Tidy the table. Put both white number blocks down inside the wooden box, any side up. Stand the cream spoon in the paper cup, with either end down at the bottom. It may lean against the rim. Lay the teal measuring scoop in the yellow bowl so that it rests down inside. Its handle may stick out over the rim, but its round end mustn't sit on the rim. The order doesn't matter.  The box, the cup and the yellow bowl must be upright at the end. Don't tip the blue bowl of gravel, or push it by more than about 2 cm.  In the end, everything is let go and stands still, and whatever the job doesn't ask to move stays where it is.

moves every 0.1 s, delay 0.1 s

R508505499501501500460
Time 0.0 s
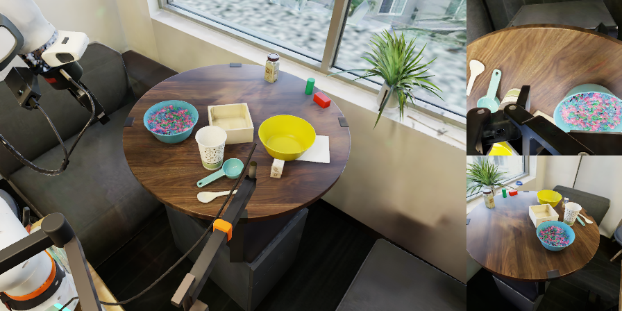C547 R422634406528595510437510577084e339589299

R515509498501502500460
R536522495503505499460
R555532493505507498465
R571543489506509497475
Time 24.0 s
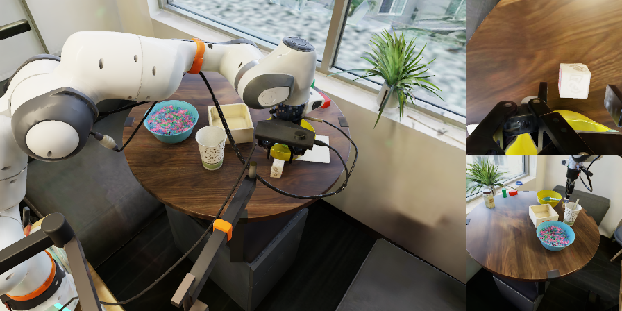C547 R535672406500600500404500528055e426587359

R499526500
R499524501
R500520501
R501512501
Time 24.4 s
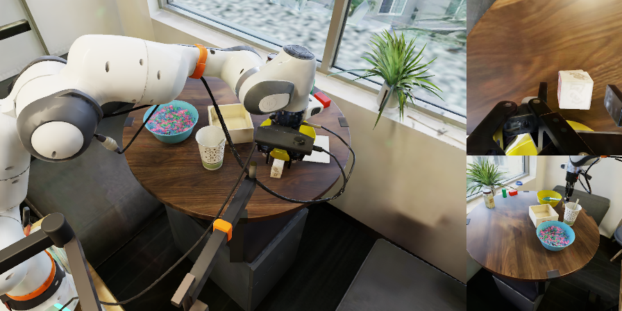C547 R535677405498600499404499528055e427588360

R501507501
R501504502502500498460
R501504502502500498460
R501505501502500498460
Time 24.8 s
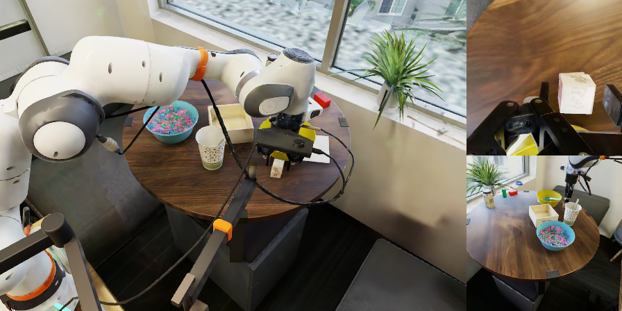C547 R535679405498600499404499528047e428589360

R501505501502500498460
R499496501501500499468
R498487501501500499470
R498468501501500499470
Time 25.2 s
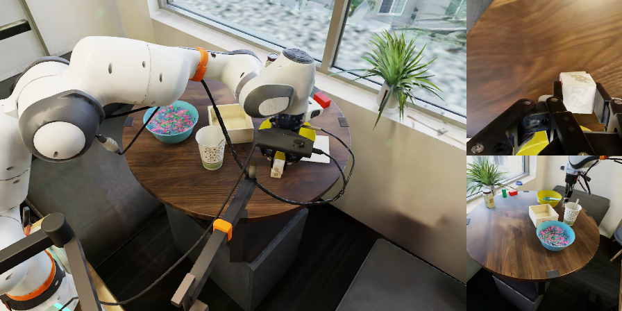C547 R535679406499600499404499528030e427589360

R497449502501500499470
R487443513501496500490
R477445524500492500490
R463460540500487500490
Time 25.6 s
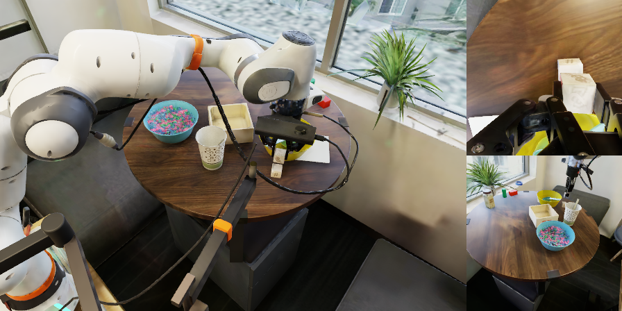C547 R534667408500600501404500526030e425587359

R454473551499482500490
R448487558499480501490
R446495559498479501490
R446503557498478501490
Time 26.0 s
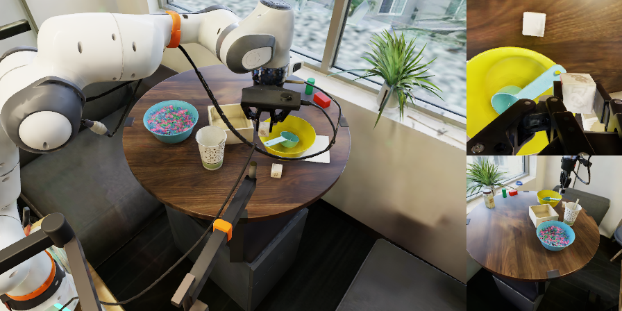C547 R522658425501600501400501509030e420584361

R447508554499478500490
R453513546499481500490
R459518540499483500490
R474520526500488499490
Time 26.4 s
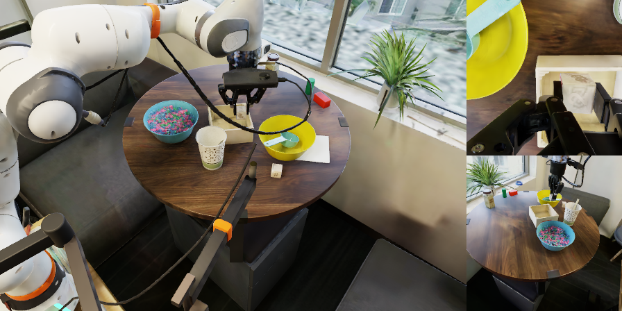C547 R507660443499600500401499488030e417584365

R486521516500492499490
R496516506501496499490
R501510501
R502506500
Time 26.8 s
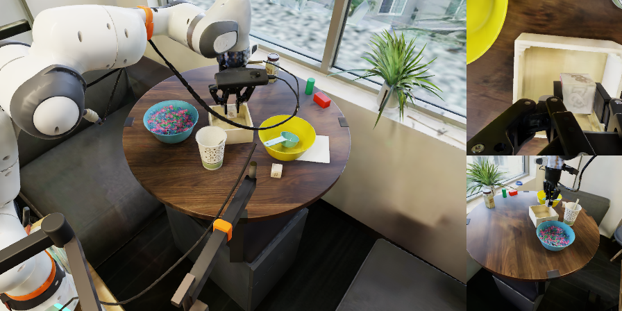C547 R501665449499600500402499480030e416584367

R501503500
R501503500
R501502499
R500501498
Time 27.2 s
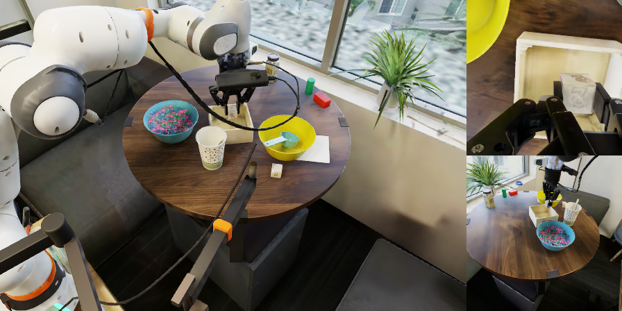C547 R502665449500600500402500479030e416585367

R499500498
R499499498
R498498499
R498498499
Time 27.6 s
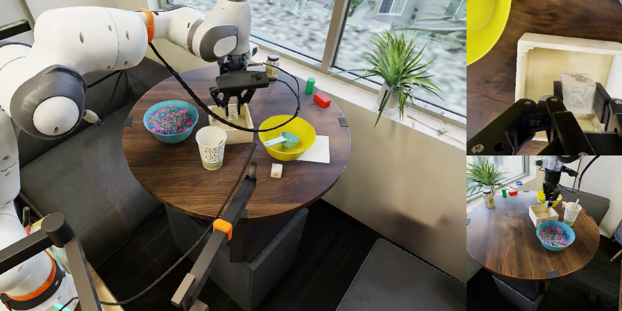C547 R502666449500600500402500479030e416584367

R498498500
hold
hold
hold
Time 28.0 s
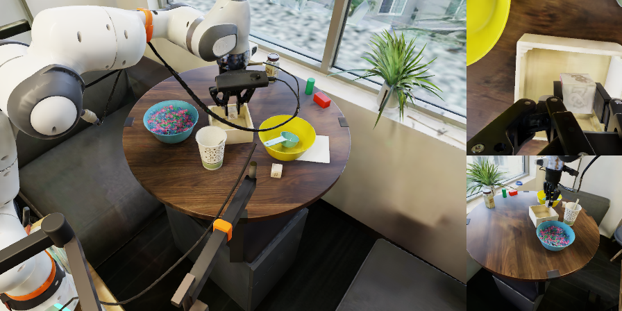C547 R502665449500600500402500479030e415584366

hold
R499508502
R499516502
R499531502
R500544502
R500546502
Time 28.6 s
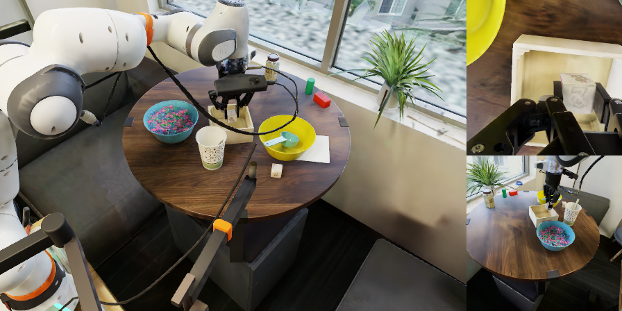C547 R501670449500600501402500479030e416584366

R501544503
R502532503
R502521503
R502511504
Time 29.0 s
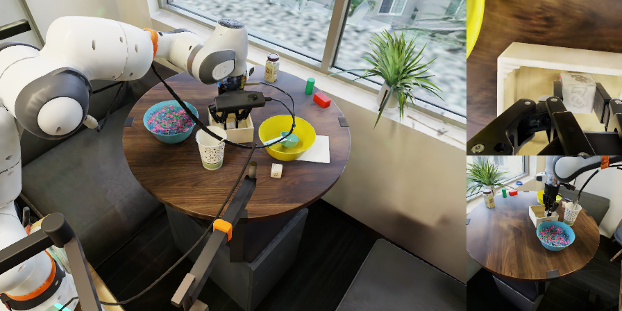C547 R501682448500600500402500479030e417585368

R503505504
R503503504500500500514
R503503504500500500513
R503503504500500500513
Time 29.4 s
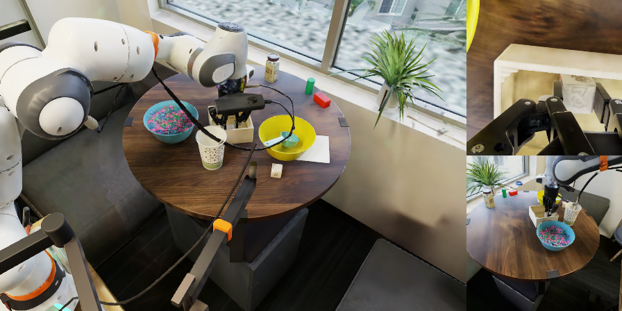C547 R501684448500600500402500479033e417586368

R503503504500500500507
R503494504
R503484503
R504457501500501500512
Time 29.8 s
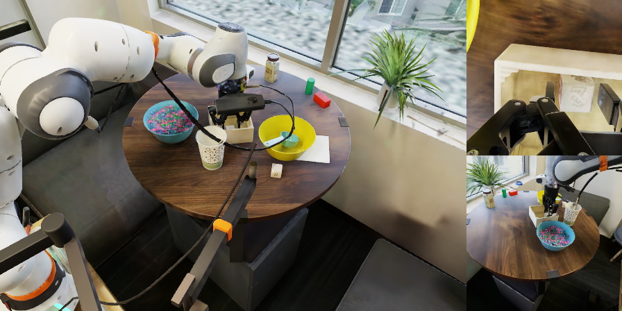C547 R501683448500600501402500479043e417586368

R505434497499501500512
R510415486499504501510
R515406476499507501500
R527416461499511502500
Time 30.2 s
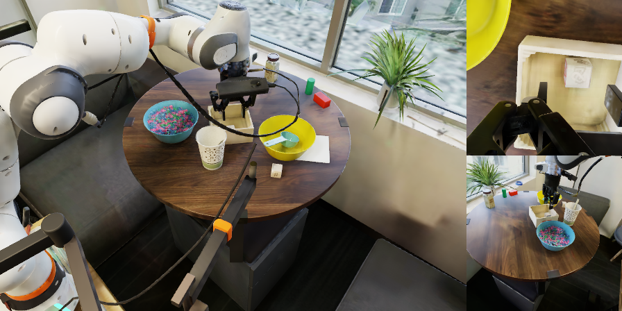C547 R504667448502600501402502480055e416584366

R536431451499514502500
R545458442499518503500
R550480438499520503500
R550507439500521504500
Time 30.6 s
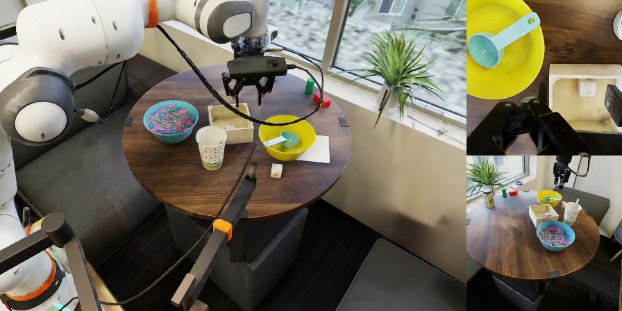C547 R515646432503600501400503492055e417582361

R549527443500521504500
R541551454500519504500
R536567464501516502500
R524575479501512502500
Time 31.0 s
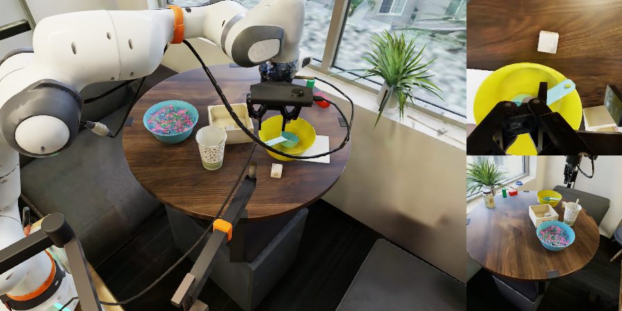C547 R530654413501600499401501510055e422585358

R513575487501509501500
R504557495501507501500
R499540499501505501500
R497518501502504501500
